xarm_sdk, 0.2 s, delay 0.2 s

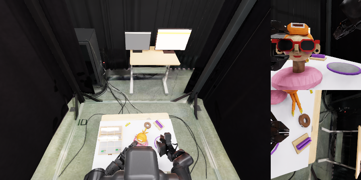R 365 -234 154, 82 9 -56, 12 -99 2, 0. L 329 0 111, 75 -66 0, 1 0 -100, 47. Camera -42 38 1211, 68 -4 -73, -3 -100 2
right.set_servo_cartesian([364.8, -234.1, 153.7, 178.0, -55.8, 8.6])
right.set_gripper_position(0)
left.set_servo_cartesian([329.1, -0.4, 110.7, -89.8, 0.3, -131.1])
left.set_gripper_position(386)

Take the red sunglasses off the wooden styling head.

right.set_servo_cartesian([364.1, -236.0, 151.7, 177.2, -55.4, 9.2])
left.set_servo_cartesian([330.4, -3.0, 109.3, -89.9, 0.3, -131.1])
left.set_gripper_position(163)
